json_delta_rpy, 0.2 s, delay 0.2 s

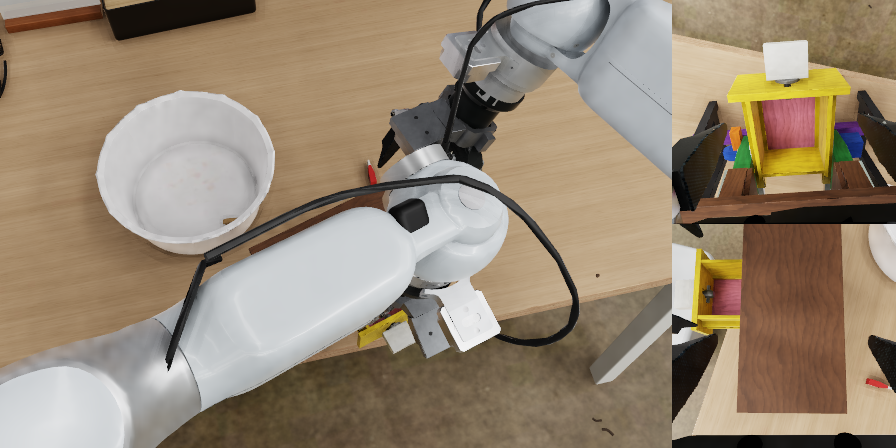R 599 -101 184, -12 48 -87, 97 25 0, 95. L 498 -62 129, 17 5 -98, -25 97 1, 88. Camera 181 80 1010, 44 -11 -89, -24 -97 0

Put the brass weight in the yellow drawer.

{"right": {"position": {"x": 9.4, "y": -32.5, "z": 0.0}, "rotation": {"roll": 2.7, "pitch": -0.3, "yaw": -5.6}, "grip": 0.31}, "left": {"position": {"x": -3.9, "y": 9.8, "z": 15.2}, "rotation": {"roll": -8.5, "pitch": 3.6, "yaw": 9.2}, "grip": 0.98}}
